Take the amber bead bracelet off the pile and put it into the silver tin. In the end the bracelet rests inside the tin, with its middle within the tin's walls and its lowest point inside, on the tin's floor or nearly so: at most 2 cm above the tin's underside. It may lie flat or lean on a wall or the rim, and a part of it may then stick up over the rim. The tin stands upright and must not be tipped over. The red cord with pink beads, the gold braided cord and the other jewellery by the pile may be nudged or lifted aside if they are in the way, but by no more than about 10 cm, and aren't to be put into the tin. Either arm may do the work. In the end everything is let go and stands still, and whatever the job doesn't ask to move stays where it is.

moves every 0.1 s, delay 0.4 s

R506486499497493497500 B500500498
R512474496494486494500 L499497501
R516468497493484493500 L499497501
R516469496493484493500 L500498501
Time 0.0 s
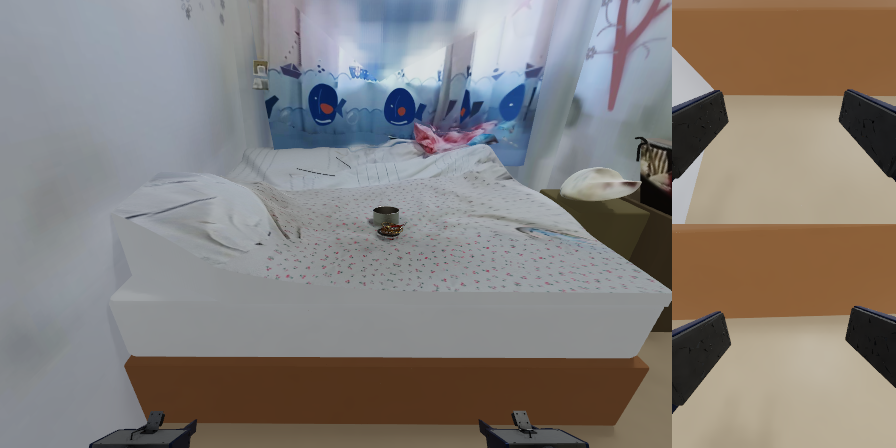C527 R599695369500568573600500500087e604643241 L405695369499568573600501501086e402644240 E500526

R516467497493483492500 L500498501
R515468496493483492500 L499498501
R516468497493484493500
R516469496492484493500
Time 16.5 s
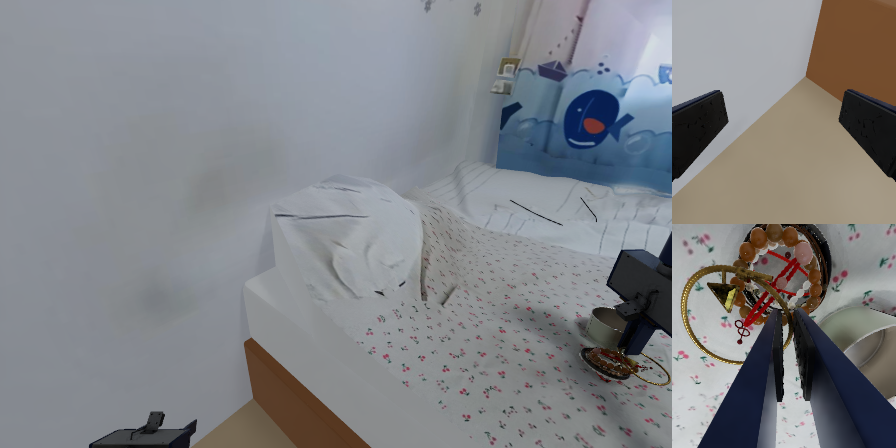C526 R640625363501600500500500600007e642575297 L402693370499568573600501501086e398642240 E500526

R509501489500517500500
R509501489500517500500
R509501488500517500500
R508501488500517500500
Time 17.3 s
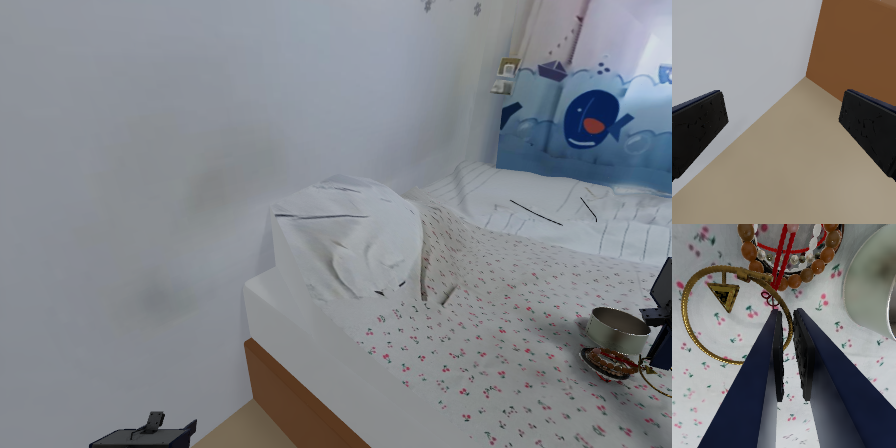C526 R647624354500600501544499590007e648579291 L402693370499568573600501501086e398642240 E500526

R504503494500515500500
R503506495500509500500
R502508498
R501508499
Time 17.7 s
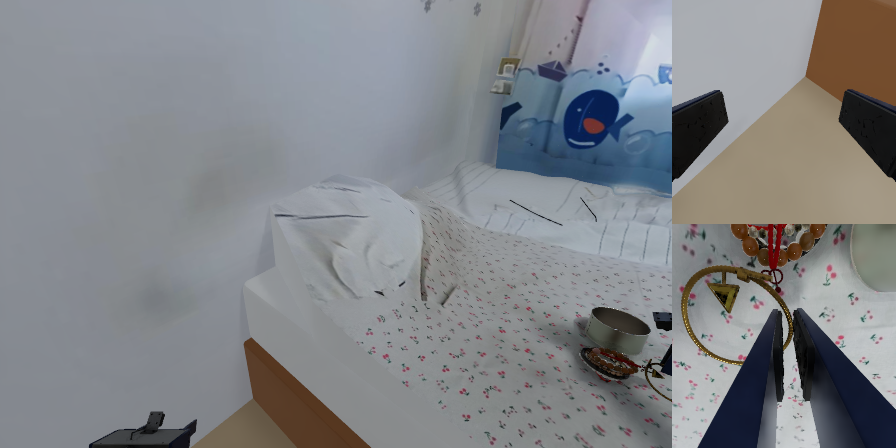C526 R649625351500600500561500579007e650580288 L402693370499568573600501501086e398642240 E500526

R501507499
R501506499
R501505499
R500505499
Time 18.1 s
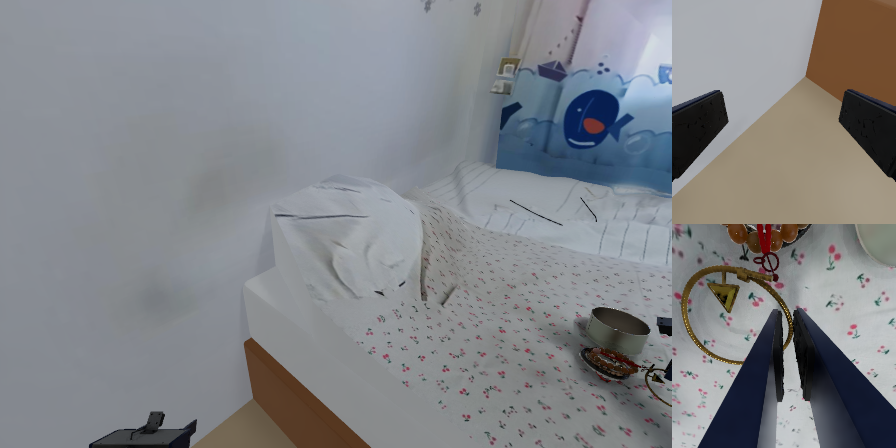C526 R650627349500600500569500572007e650582287 L402693370499568573600501501086e398642240 E500526

R500505499
R501504500
R501504500
R500505499
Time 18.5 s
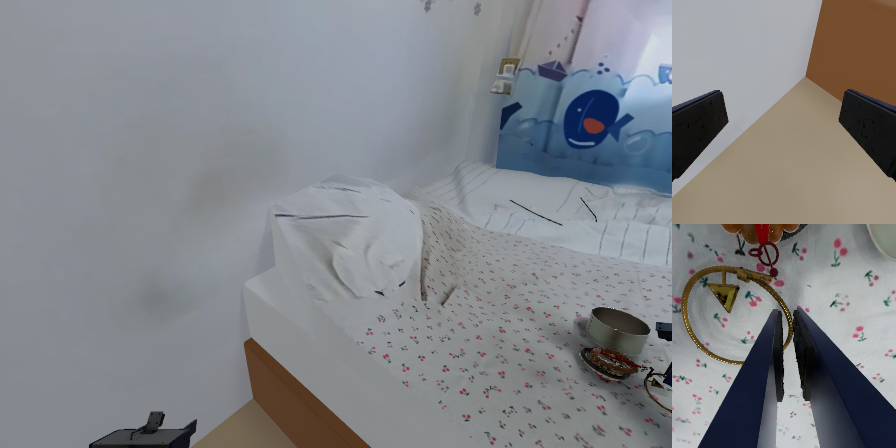C526 R650630349500600500569500572007e651583286 L402693370499568573600501501086e398642240 E500526

R500505499
R501505499
R501505499
R500505499
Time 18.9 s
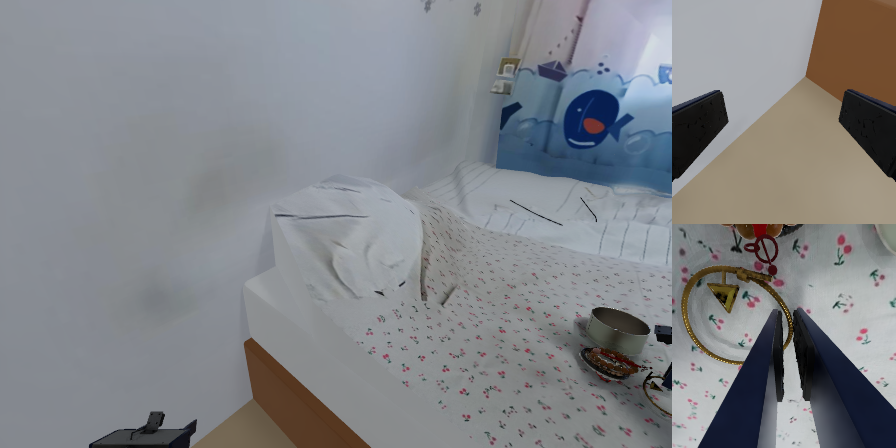C526 R651632348500600500569500572007e651584285 L402693370499568573600501501086e398642240 E500526

R500503500
hold
hold
hold
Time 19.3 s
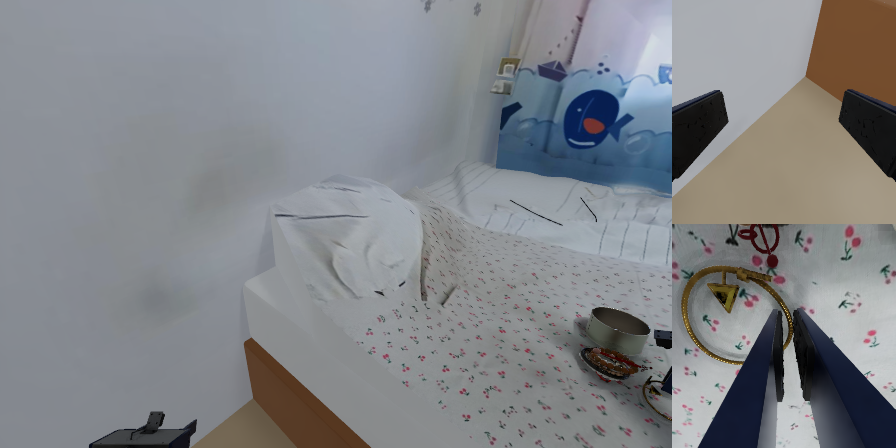C526 R651634348500600500569500572007e651585284 L402693370499568573600501501086e398642240 E500526

hold
R500500500500500500511
R500500500500500500511
R500497500
R500495500
R498484501
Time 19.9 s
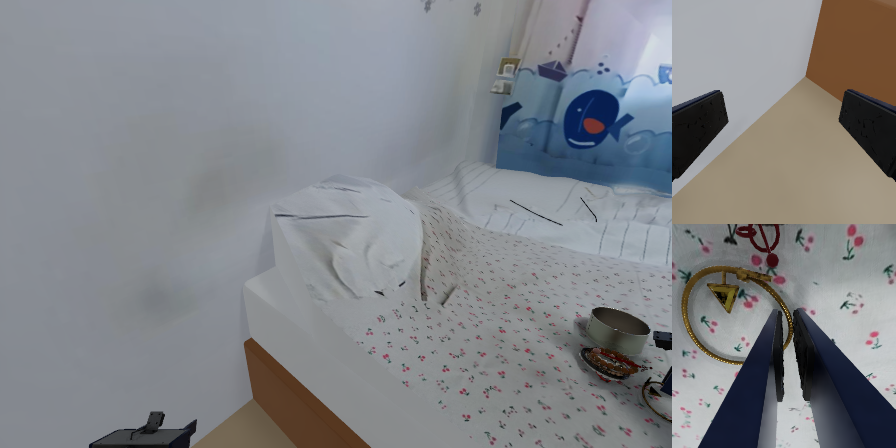C526 R651634348500600500569500572010e651586284 L402693370499568573600501501086e398642240 E500526

R496472503
R484468512
R473469520501501500500
R467469525
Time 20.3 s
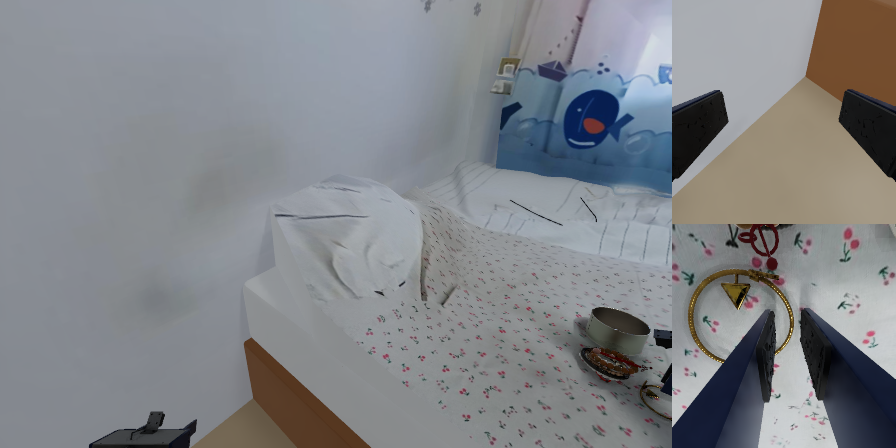C526 R651632348500600500569500572017e651585285 L402693370499568573600501501086e398642240 E500526

R466470525
R480482515
R494494505
hold
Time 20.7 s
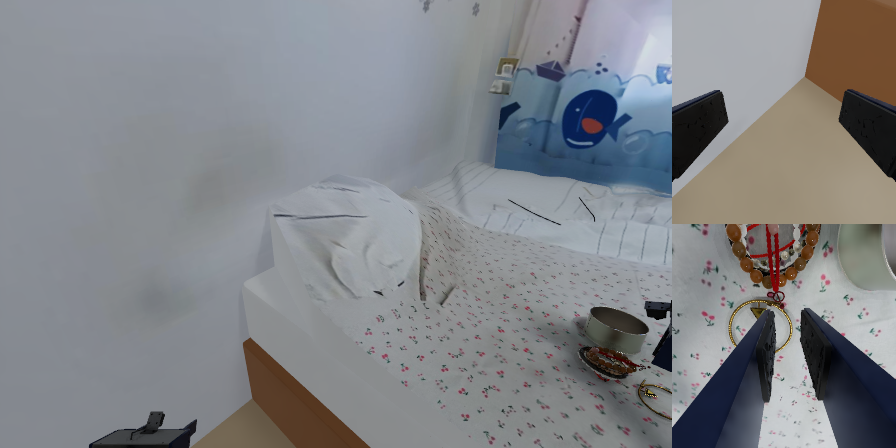C526 R643619354501600501570499571017e646579293 L402693370499568573600501501086e398642240 E500526

hold
hold
R498506501
R497512502
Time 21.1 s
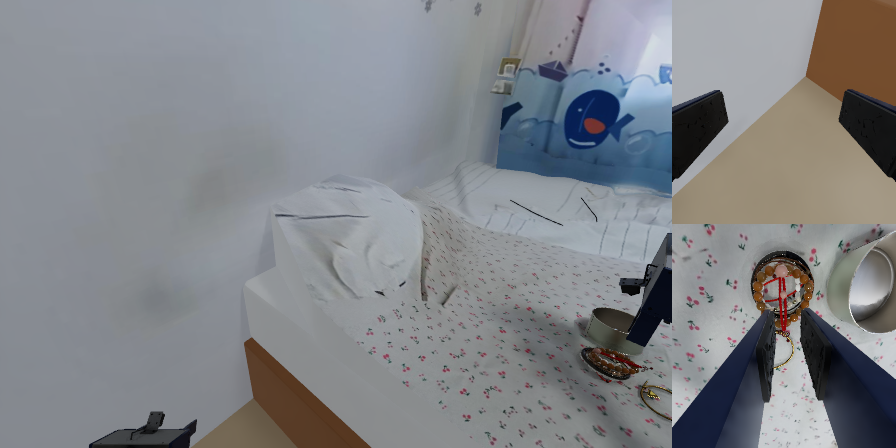C526 R636613359500600501570499572017e640575300 L402693370499568573600501501086e398642240 E500526

R496513502
R496512502
R496511502
R497510502
R498508501
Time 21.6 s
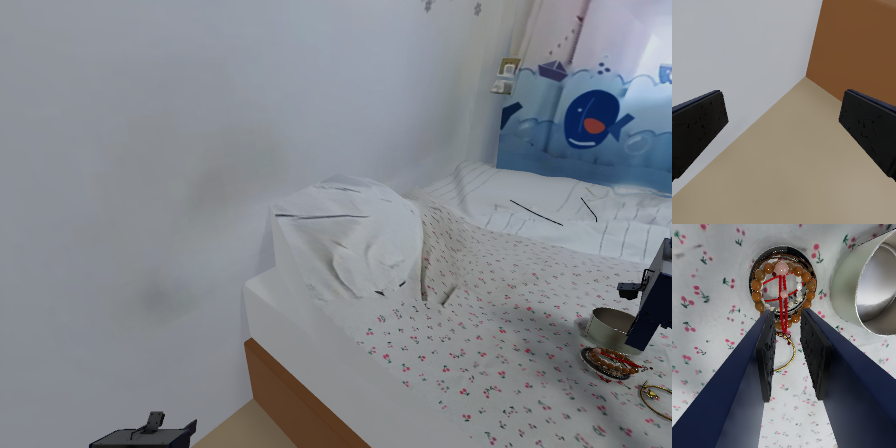C526 R636616359501600500570499571017e640576299 L402693370499568573600501501086e398642240 E500526

R498507501
R499507501
R499507501
R499506500
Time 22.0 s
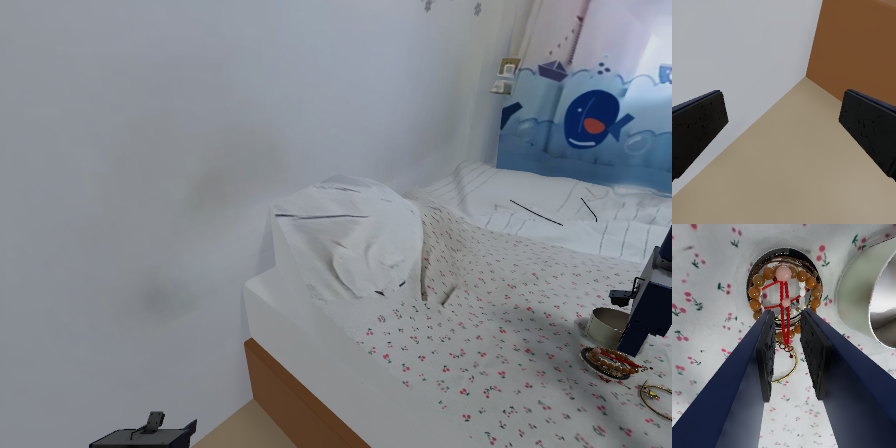C526 R635621360501600500570499571017e639579299 L402693370499568573600501501086e398642240 E500526

R499505500
R500505500
R500505500
R499505501
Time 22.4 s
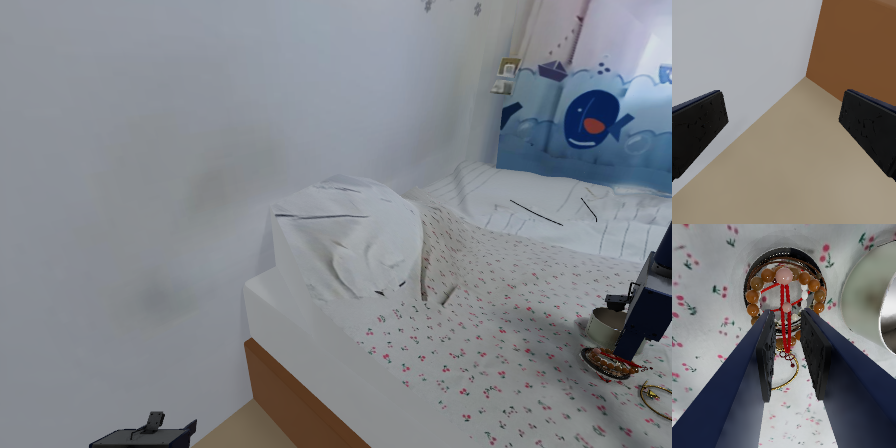C526 R634624360501600500570499571017e639580299 L402693370499568573600501501086e398642240 E500526

R499505501
R499504501
R499504500
R500505500
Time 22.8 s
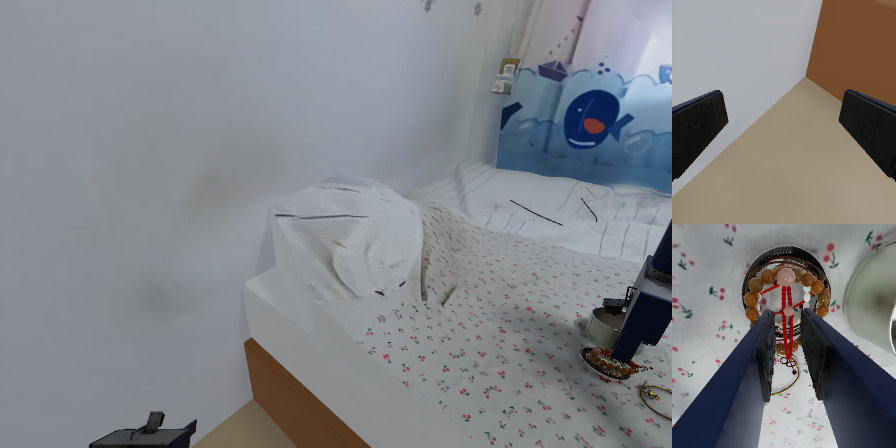C526 R634626360501600500570499571017e639582298 L402693370499568573600501501086e398642240 E500526

R500505500
R499505501
R499505501
R500503500
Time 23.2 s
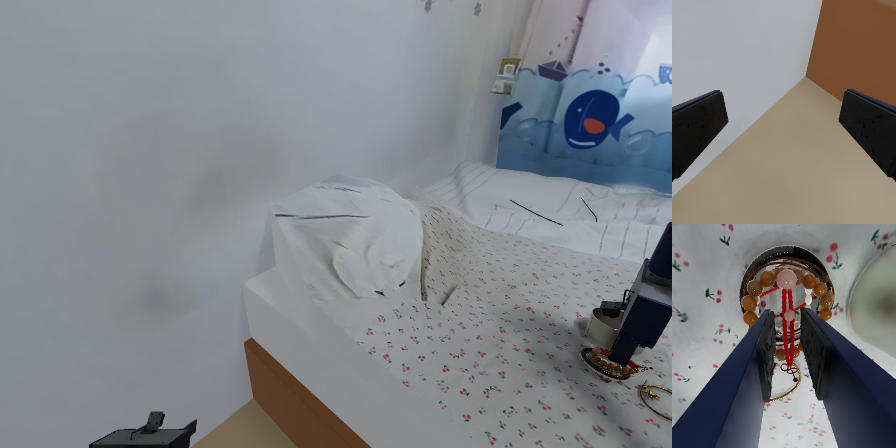C526 R634628360501600500570499571017e639583298 L402693370499568573600501501086e398642240 E500526

hold
hold
hold
R500500501500500500490
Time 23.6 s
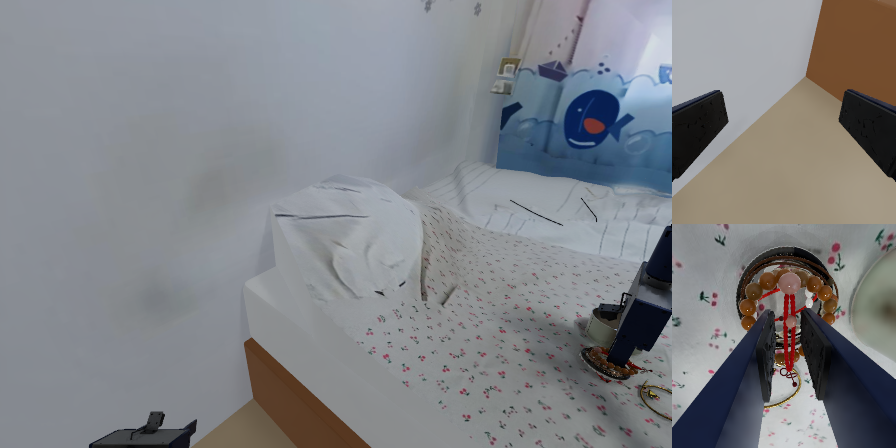C526 R634629361501600501570499571017e639584298 L402693370499568573600501501086e398642240 E500526

R501500501500500500490
hold
hold
hold
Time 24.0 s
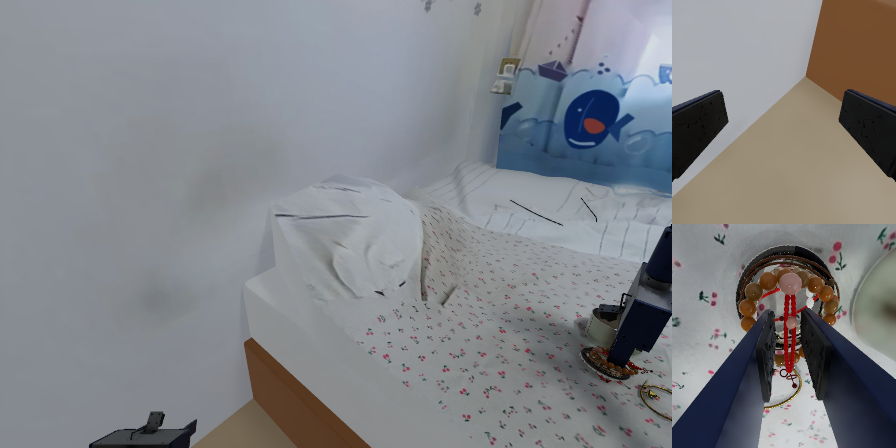C526 R634630361501600501570499571014e639584298 L402693370499568573600501501086e398642240 E500526

hold
R499489499
R497479498
R494486494
R491496491
R490500490
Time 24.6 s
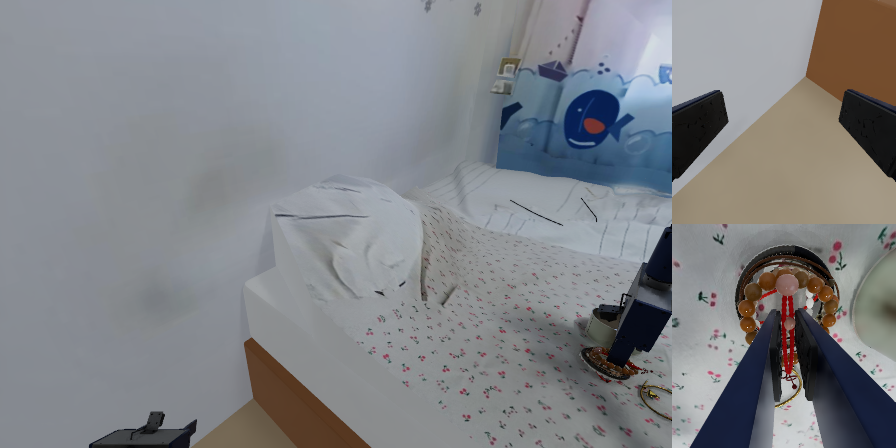C526 R634629361501600500570499571009e639584298 L402693370499568573600501501086e398642240 E500526

R490500490
R490500490
R491500491
R491501491
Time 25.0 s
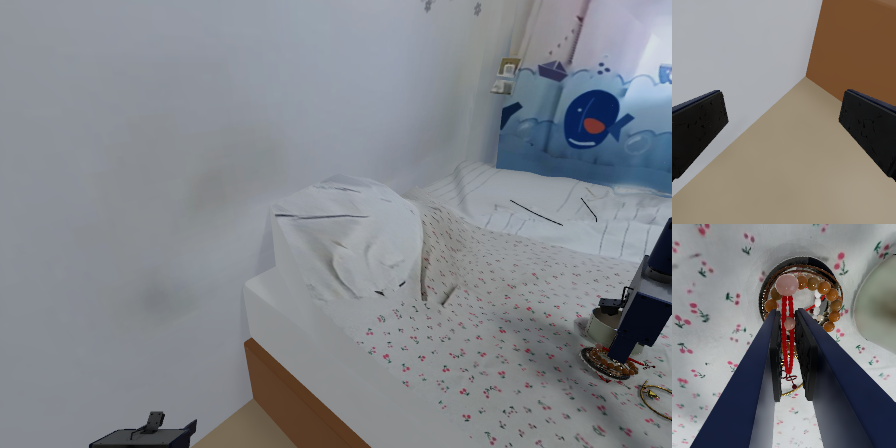C526 R630624359500600501570499572009e639583298 L402693370499568573600501501086e398642240 E500526

R491502490
R491502490
R491502491
R492502492
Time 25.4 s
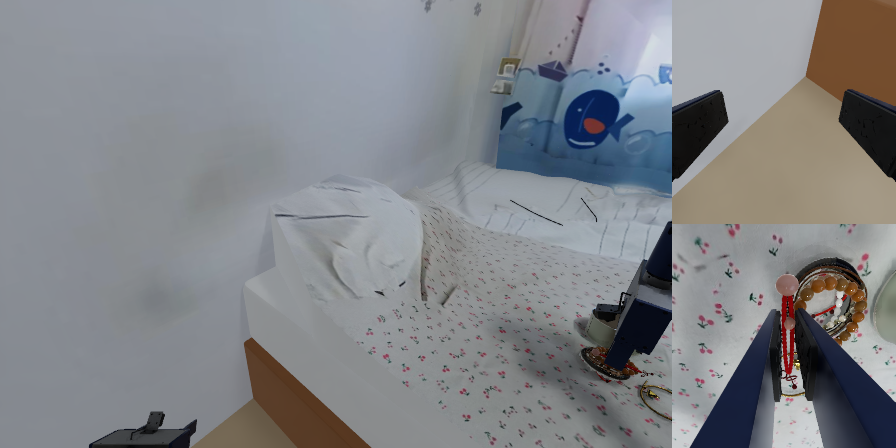C526 R626624355500600501570499572009e639586297 L402693370499568573600501501086e398642240 E500526

R493502492
R494501494
R496504497
R499507499
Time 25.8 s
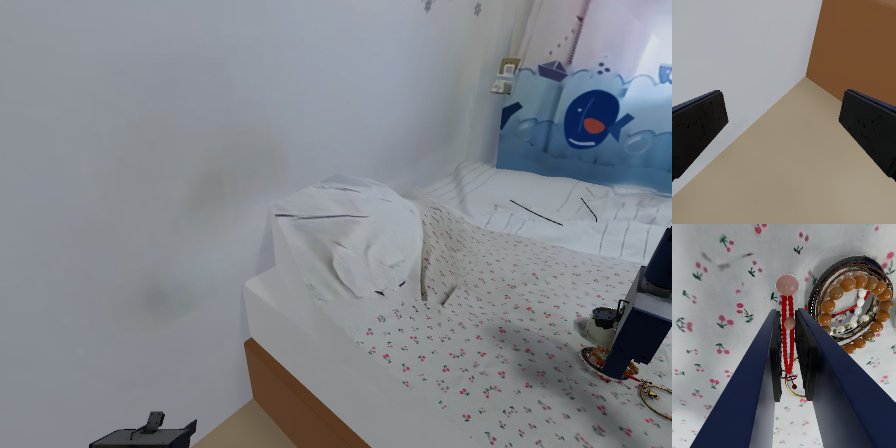C526 R622625351500600501570499571009e639589296 L402693370499568573600501501086e398642240 E500526

R500507499
R500506499
R500506500
R499506500
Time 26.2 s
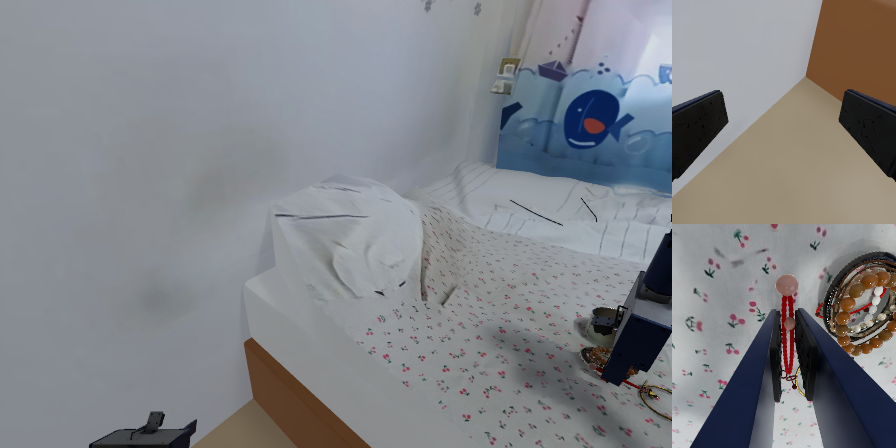C526 R621626349501600501570499571009e639590295 L402693370499568573600501501086e398642240 E500526

R499505500
R500505500
R500505499
R500505499
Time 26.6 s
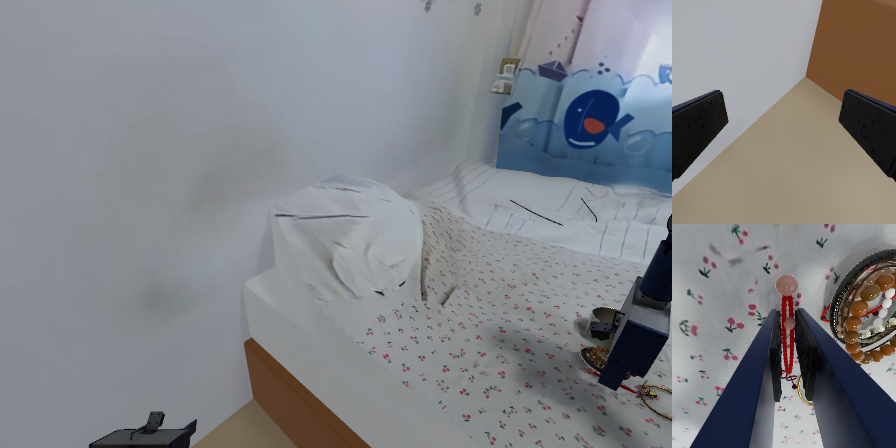C526 R620629348500600501570499572009e639592294 L402693370499568573600501501086e398642240 E500526

R500504500
R500504500
R500505500
R500505500
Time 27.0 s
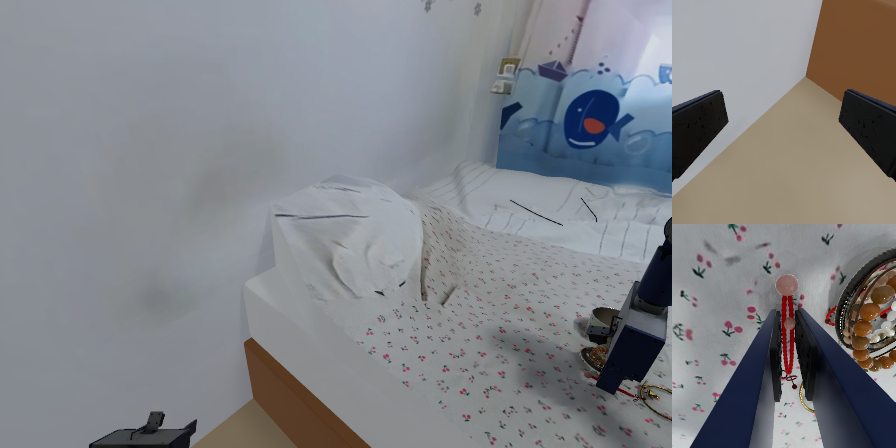C526 R620631348500600500570499572009e639593293 L402693370499568573600501501086e398642240 E500526

R500505500
R500503500
hold
hold
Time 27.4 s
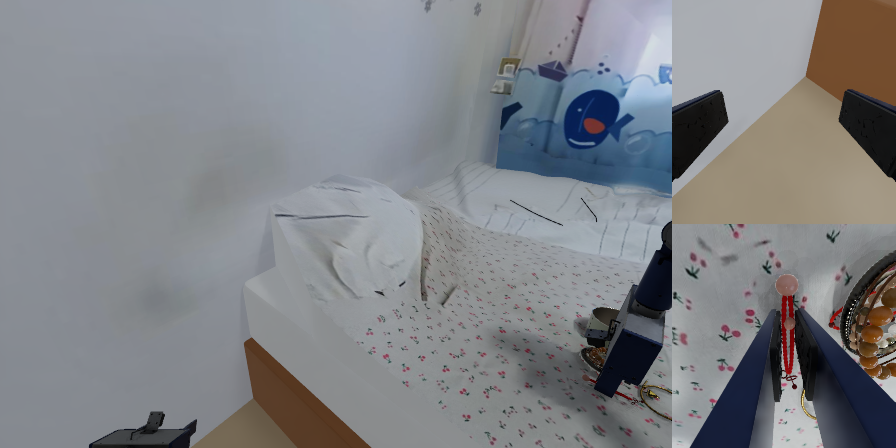C526 R620633348500600500570499572009e639594292 L402693370499568573600501501086e398642240 E500526

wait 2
R500500500500500500517
R500499500500500500517
R500495500500500500506
R500491500
